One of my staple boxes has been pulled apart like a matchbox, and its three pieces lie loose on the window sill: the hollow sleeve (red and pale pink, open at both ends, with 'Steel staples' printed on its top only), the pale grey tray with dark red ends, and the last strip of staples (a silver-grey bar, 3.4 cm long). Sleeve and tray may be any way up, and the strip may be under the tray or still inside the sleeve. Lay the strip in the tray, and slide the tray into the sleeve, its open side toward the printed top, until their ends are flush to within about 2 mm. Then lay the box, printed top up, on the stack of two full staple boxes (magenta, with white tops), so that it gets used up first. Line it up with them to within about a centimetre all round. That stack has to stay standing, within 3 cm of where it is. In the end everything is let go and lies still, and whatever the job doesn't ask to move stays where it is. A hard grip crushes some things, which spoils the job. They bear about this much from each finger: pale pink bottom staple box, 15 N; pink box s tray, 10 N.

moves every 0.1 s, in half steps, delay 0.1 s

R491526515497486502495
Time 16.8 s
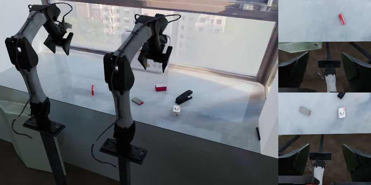C533 R523624492518588543592500462087 L395625543518589542593499462087

R482550528494470501495
R482548528494470501495
R478548537497462502495
R476550545500458500495
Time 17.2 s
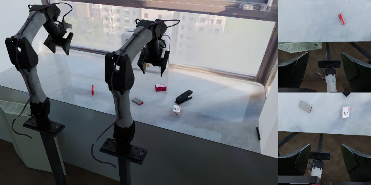C533 R521631494513591540595499470081 L395625543518589542593499462087

R479546539498462501495
R477554542497460502495
R477558547497456502495
R478550537497462502495
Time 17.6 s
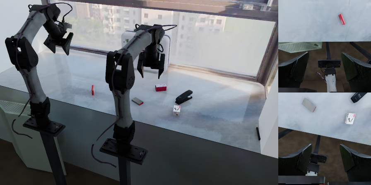C533 R517640499505592539599499490073 L395625543518589542593499462087

R475556539497458502495
R475558543496456500495
R475548536497462502495
R475558539494458501500
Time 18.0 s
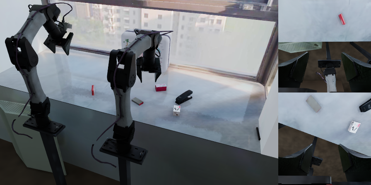C533 R514648504498593536600500506067 L395625543518589542593499462087

R473564540494456501500
R475552532497462502500
R471558534494458501500
R471562537496456500500
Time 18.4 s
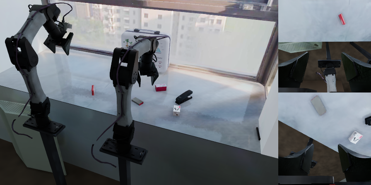C533 R511658510492595532597500525065 L395625543518589542593499462087

R474552530496462500500
R470562532494460501500
R471564534493456500500
R473554528494462501500
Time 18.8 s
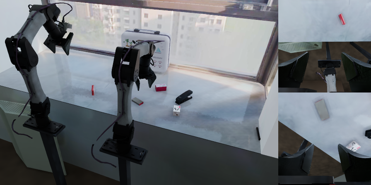C533 R509665514489595528591499541065 L395625543518589542593499462087

R470562528491460501500
R473560526493460500500
R475554525493462500500
R477554516494470501500
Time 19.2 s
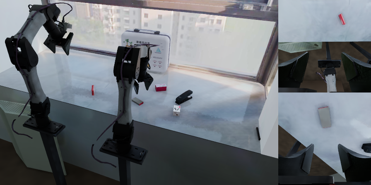C533 R505675520485597521581500558065 L395625543518589542593499462087

R485548509495478503500
R486544504497482502500
R485540502495486503500
R483538499495488503500
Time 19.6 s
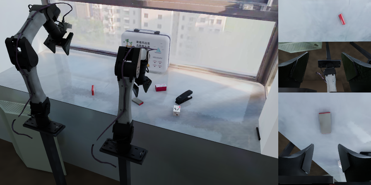C533 R504680522485597520577499564065 L395625543518589542593499462087

R486534499495488503500
R486532497493490504500
R486530497493490504500
R485532495493490504500
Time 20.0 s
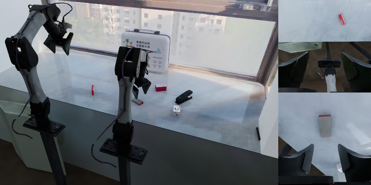C533 R504684523484597520575499566065 L395625543518589542593499462087

R486528492493492504500
R485524491493492504500
R487518489493494504500
R487516489493494504500
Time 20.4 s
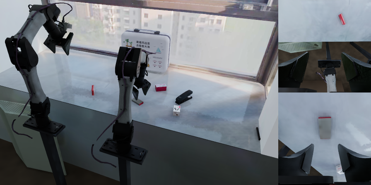C533 R504686524484597520574498567065 L395625543518589542593499462087

R487514489493494504500
R487514487491494505500
R487514487491494505500
R487514487491494505500
R487514487491496505500
R486514488491496505500
R487514487491496505500
R487514487491496505500
R486514488491496505500
R487514487491496505500
R487514487491496505500
R487514487491496505500
R487514487491496505500
R487514487491496505500
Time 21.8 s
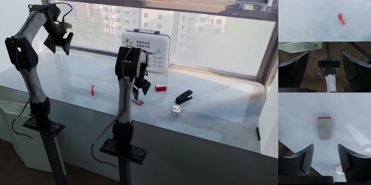C533 R504686524484597520573498568065 L395625543518589542593499462087

R487510489493496504500
R489506490495496503500
R492502491
R494502490
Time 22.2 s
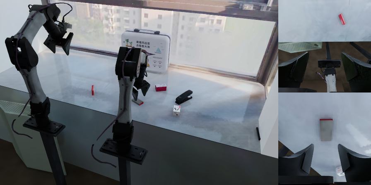C533 R503687524483597518573499569065 L395625543518589542593499462087

R497502490
R497502490
R495502489
R495502489
R496508493
R497512495
R498518497
R498520501
R499518503499502503500
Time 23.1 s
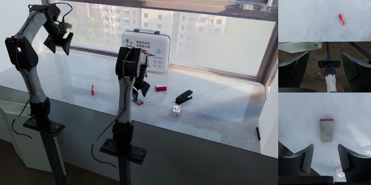C533 R502689524483597517572501569065 L395625543518589542593499462087

R501518506
R501514506
R500514504
R501516502
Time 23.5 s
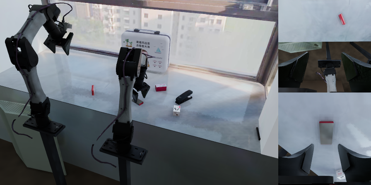C533 R502691524482597517572501569065 L395625543518589542593499462087

R500520500
R500522500
R500522500
R501520502
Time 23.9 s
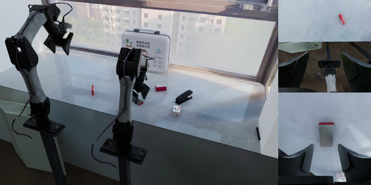C533 R502694524482597516572502569065 L395625543518589542593499462087

R501516502
R501510502
R501506502
hold
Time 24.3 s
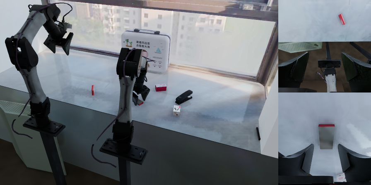C533 R502696524482597517572501569065 L395625543518589542593499462087

hold
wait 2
R501502497500502500495 L500500500500500500495
R501502497500502500495 L500500500500500500495
R501500497500502500495 L500500500500500500495
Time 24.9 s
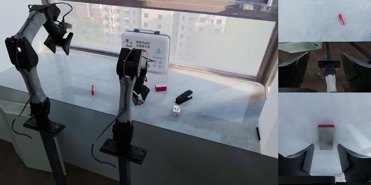C533 R502696524482597517572501569062 L395625543518589542593499462084

R501498502500502500495 L500500500500500500495
R501498502500502500495 L500500500500500500495
R501498502500502500495 L500500500500500500495
R503498501500502500495 L500500500500500500495
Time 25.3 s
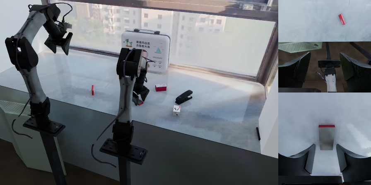C533 R502697524482597517572501569054 L395625543518589542593499462077

R503496501500502500495 L500500500500500500495
R501496502500502500495 L500500500500500500495
R501496502500500500495
R501496502500500500495
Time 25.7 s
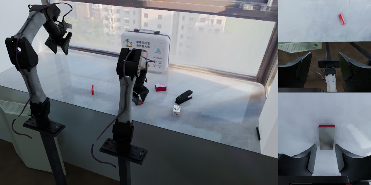C533 R502697524482597517572501569048 L395625543518589542593499462071

R501496502500502500495
R501496502500502500495
R501496502500500500495
R501496502500500500495
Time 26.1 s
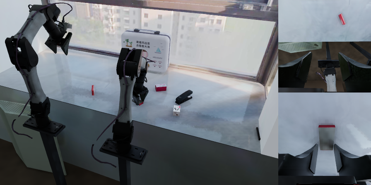C533 R502697524482597517572502569041 L395625543518589542593499462070

R501496502500502500495
R501496502500502500495
R501496502500502500495
R501496502500500500495
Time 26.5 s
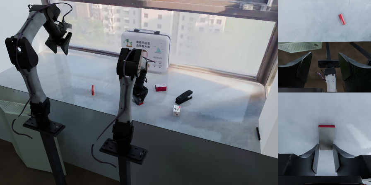C533 R502697524482597517572502569034 L395625543518589542593499462070

R501496502500502500495
R501496502
R501496502
R501496502500502500508
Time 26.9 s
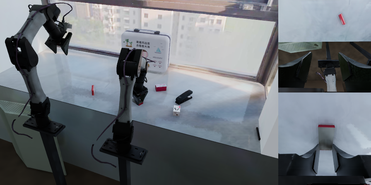C533 R502697524482597517572502569032 L395625543518589542593499462070

R501496502 L520508502491494489500
R501496502 L539518502483490475500
R501496502 L556526503474484465500
R501496502 L568526503470482458500
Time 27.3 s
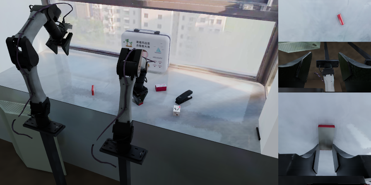C533 R502697524482597517573502569032 L397627544521590539593494465070

R498466504504500502500 L568524501470482458500
R496436505507498503500 L567522499471484459500
R494422506508498505500 L560516499475486463500
R483422510520498509500 L564516501473484463500
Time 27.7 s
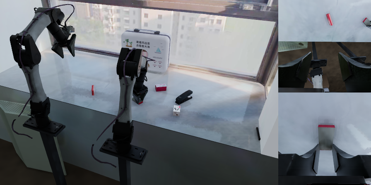C533 R502694526481597517573502569032 L405632544534590528593472476070

R472424512532496513500 L568516503467482461500
R465428516542496519500 L573520505462480460500
R462440523546494521500 L577522503459480459500
R464448534550494524500 L579522499457480461500
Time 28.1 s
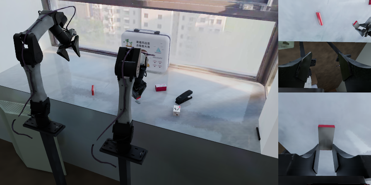C533 R498686526474593527572499570032 L412635545543588520590458489070

R467448541553492522500 L580518496457482461500
R468444543556492522500 L578516497455482462500
R466436549557490521500 L578514497454480463500
R466432551560488522500 L578514497452480464500
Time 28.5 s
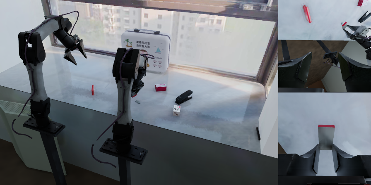C533 R491683529462581544570494572032 L422640546556583507582444510070

R468432552561486519500 L578512497450482465500
R466430549561484519500 L576512498449482466500
R466426549561482519500 L573512497450482467500
R466422549563480518500 L572510496446482470500
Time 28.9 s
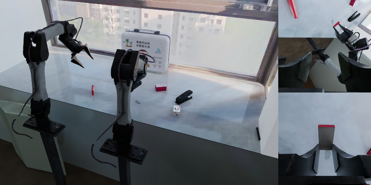C533 R487679533452568555567488573032 L430644547565576497574438527070

R465420547563480515500 L572508496446482470500
R466418544562478514500 L572508496445484471500
R465414542564476513500 L570510495443484472500
R463412543564474513500 L570508495441486473500
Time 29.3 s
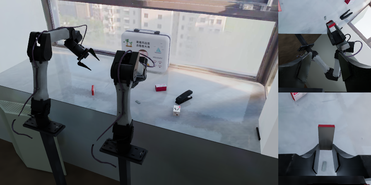C533 R481674539440549564561477575032 L441648548574566486563440549070

R462416537563472511500 L568508496439486474500
R468428529552476508500 L567506494450488479500
R475448520540482504500 L561504493461492482500
R482466513529486501500 L554500493472494484500
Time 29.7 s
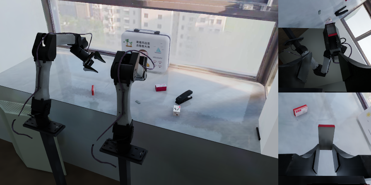C533 R477666544432532566556465575032 L448652548579557479556447564070

R488478507522490501500 L545498496477496486500
R490484503517492501500 L537502496479496489500
R489486502516494500500 L531502497480498491500
R491486501514494501500 L529504494480498491500
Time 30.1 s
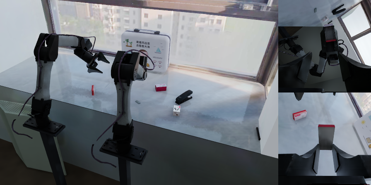C533 R476663545429526566554460574032 L454653548581554478552449568070

R493490500512494500500 L524502493481500493500
R489488502514492501500 L517498490483500492500
R489486505517492501500 L513496490486502492500
R487482506519492500500 L510496489486502492500
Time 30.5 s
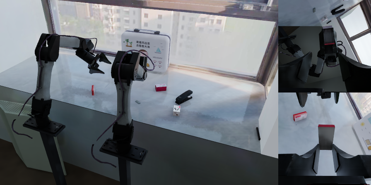C533 R475663546428524565553459574032 L456653549582553478551450570070

R488482503519492500500 L510496489487502494500
R488486500516494500500 L509496488487502494500
R490490499512494500500 L509496488487502494500
R492492498509496499500 L509496488487502494500
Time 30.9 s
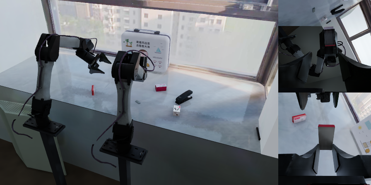C533 R475662547426521564552456573032 L456653549582552478551450570070

R492492498509496499500 L509496488487502494500
R492492498509498499500 L509496488487502494500
R492492498509498499500 L509496488487502494500
R493492497509498499500 L508496486487504494500
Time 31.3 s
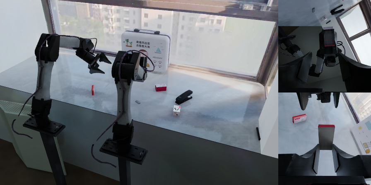C533 R475662547426521564552456574032 L456653549582552478551450570070

R493494497509498499500 L508496486487504494500
R493494497508496498500 L508496486487504494500
R493494497508496498500 L509496488489504493500
R493494497508496498500 L509496488489504493500
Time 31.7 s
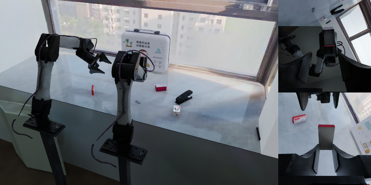C533 R475661547426520564552456573032 L456653549582552478551450570070

R493494497508498498500 L509496488489504493500
R493494497508498498500 L509496488487504494500
R493494497508498498500 L509496488487504494500
R493494497508498498500 L507498489490502495500
R495494499508498498500 L505494490492502495500
R495494499508498498500 L505492490492502495500
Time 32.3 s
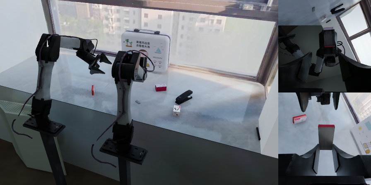C533 R474662546426520564551456574032 L457654549583551476551451571070

R496492500508498498500 L505492490492502495500
R497492499508498498500 L505492490492502495500
R497492499506498499500 L505492490492502495500
R497494499506498499500 L504492491492502495500
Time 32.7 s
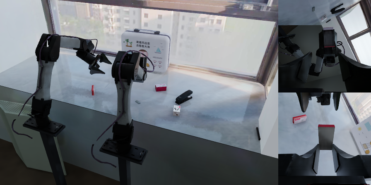C533 R474662546426520564551455573032 L457654549583551476550451571070

R497494499506498499500 L504494491492502495500
R497494499506498499500 L504494491493502497500
R496494498 L502496492493500497500
R496496498 L502498492493500497500
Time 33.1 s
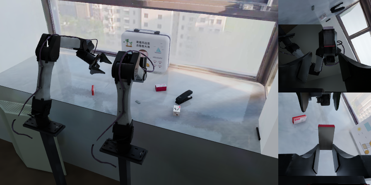C533 R474661546426519564551455573032 L457653548583550476550451571070

R497494499 L503496493495500499500
R497494499 L503494493
R497494499 L504492495
R497494499 L502492496
R497494499 L521498499493504497500
R497494499 L536502501492506498500
R497494499 L547504504490508499500
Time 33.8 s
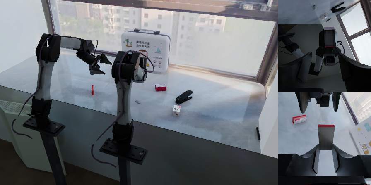C533 R474661546426519564551454573032 L458654548583550474551452572070

R499496498 L535498504492506498500
R500496500 L527494502493502497500
L520494497493500497500
R500496500 L522496498493500497500
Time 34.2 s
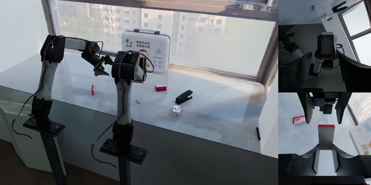C533 R474661546425519564551454573032 L463656548582550470553455571070

R500496500 L524498497
R500496500 L524502497
L522504498
L521506499
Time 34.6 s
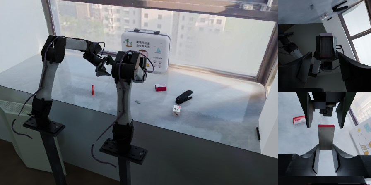C533 R474661546425519564551454573032 L466656547582549470553455571070

L515508498
L511508498
L506508499493500500500
L503506498
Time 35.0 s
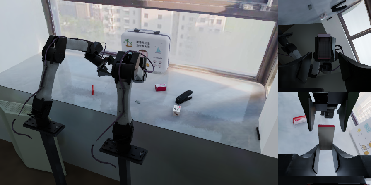C533 R474661546425519564551454573032 L468656547582549470553454571070

L503506498
L503504498
L503502498
L503504498
L503502498
L503502498
L502502496
L503502498
L503502498
L503502498
L503502498
L503502498
hold
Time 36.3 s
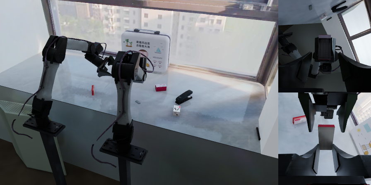C533 R474661546425519564550454573032 L468657547582548470553455572070

hold
L501496497
hold
hold
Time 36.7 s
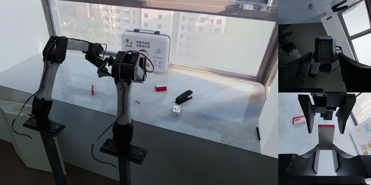C533 R474661546425519564550453573032 L469657547582548469553456572070

hold
L499494498505494501495
L497492495509488504495
L496490493509488504495
L497476499513492502495
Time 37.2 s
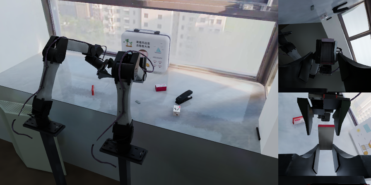C533 R474661546425519564550453573032 L468660546582548469552459575065

L501468509516494500495
L498476508514496501495
L497478507514496501495
L497478507514496501495
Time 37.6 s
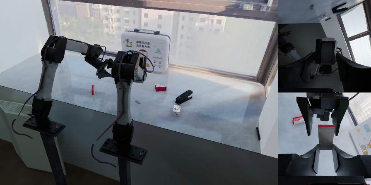C533 R474661546425519564550453573032 L469659545583548470551459576059

L496478505513496502495
L496480505513496502495
L495480503513498502495
L495480503513498502495
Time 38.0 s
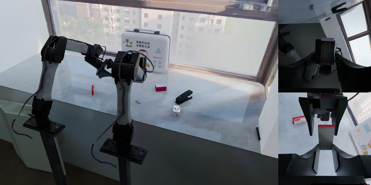C533 R474661546425519564550453573032 L469659546583548471550459576052

L495480503513498502495
L495480503513498502495
L495480503513498502495
L495480503513498502495
